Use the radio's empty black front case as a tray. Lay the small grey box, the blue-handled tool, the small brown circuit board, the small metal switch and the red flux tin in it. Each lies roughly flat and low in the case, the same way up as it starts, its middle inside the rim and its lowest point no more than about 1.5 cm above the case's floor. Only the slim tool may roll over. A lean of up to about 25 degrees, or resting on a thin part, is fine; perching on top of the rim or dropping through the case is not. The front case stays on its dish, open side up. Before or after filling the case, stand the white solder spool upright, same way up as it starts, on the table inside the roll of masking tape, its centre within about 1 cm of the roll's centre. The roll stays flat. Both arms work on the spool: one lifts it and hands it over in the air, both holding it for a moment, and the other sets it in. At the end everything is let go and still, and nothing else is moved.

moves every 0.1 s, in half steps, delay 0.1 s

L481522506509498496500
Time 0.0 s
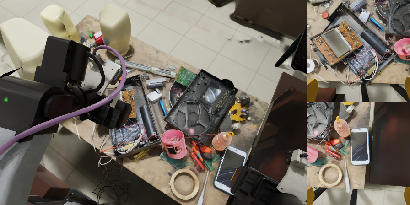C565 R558618256521588542588502453093 L469616305524588540588497453093

L461542516519496494500
L464536512521496493500
L466520518533500490500
L470516525541504488500
L459532521540502486500
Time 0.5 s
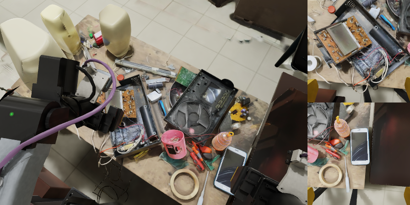C565 R558618256521588542588502453093 L460628306523585547591498458093

L456536524541504488493
L460532529545506488493
L462530528546508490500
L462528528544508491500
L462526528545510493500
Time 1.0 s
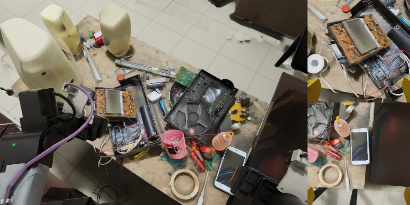C565 R558618256521588542588502453093 L448643307524576560593499464087

L462526528543510494500
L463528525542510496493
L463526525544510495493
L463526525543510498500
L461528526543510498500
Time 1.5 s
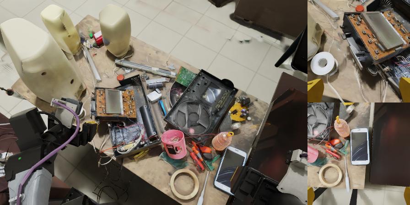C565 R558618256521588542588502453093 L437657308525565572595499468080

L460532529540510497500
L460538527539508498500
L459536525539508498494
L460534527541508499494
L458530528541508499500
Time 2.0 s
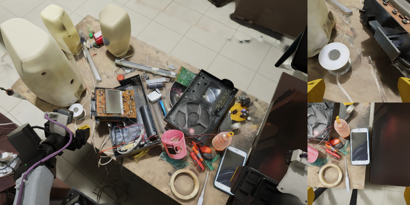C565 R558618256521588542588502453093 L427672310526554580596497471075

L474506525537508503500
L478496525537508505500
L483494525537508505500
L480512520531504497500
L485510516527502497500
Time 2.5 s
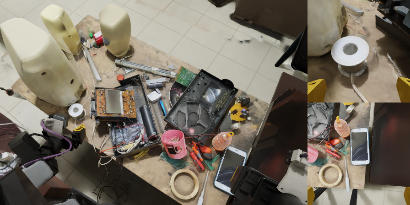C565 R558618256521588542588502453093 L421681313526544586596499472075

L490492516526504499500
L495484518522504501500
L500488515517504499500
L503496512514504496500
L507500510511504495500
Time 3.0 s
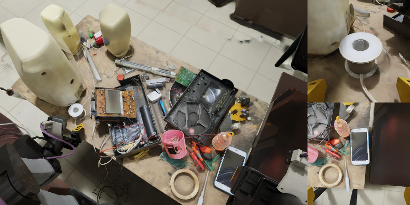C565 R558618256521588542588502453093 L418683316524537590596501474075

L508500512509504496500
L508500512509506496500
L509498509507506497500
L508494507507506497500
L508488507508506499500
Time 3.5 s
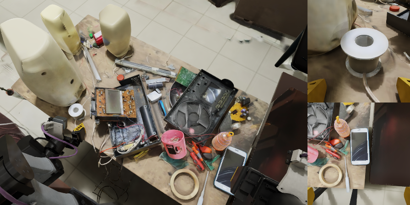C565 R558618256521588542588502453093 L418685317524535591597500474075

L510488507505506498500
L511492504505506496500
L511492504503506497500
L508492503504506498500
L505496502
